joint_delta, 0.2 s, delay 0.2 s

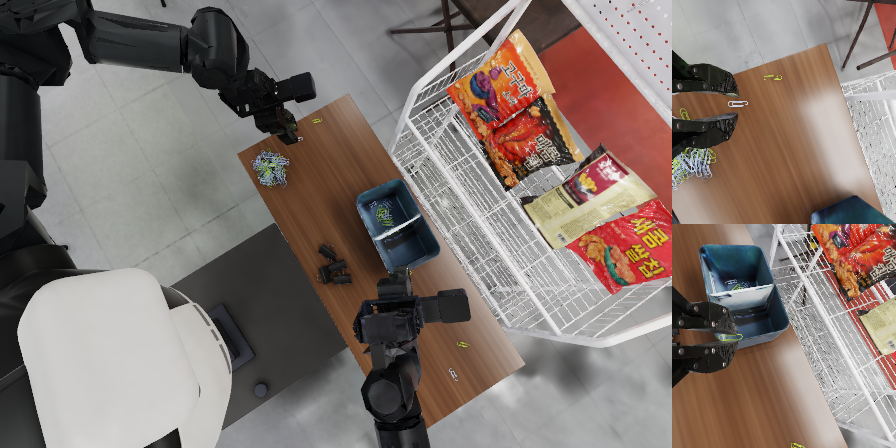R joints -52 -53 70 -124 -132 -5 -73, 453 -118 156, 44 13 -89, -36 -88 -31, 8. L joints -70 67 -85 -99 91 55 11, 444 332 63, 26 -14 -95, -45 -89 1, 21. Camera 303 -63 1002, 10 15 -98, 83 -56 0

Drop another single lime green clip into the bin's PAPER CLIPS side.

R364745583748522700486492 L539504524503526486546501
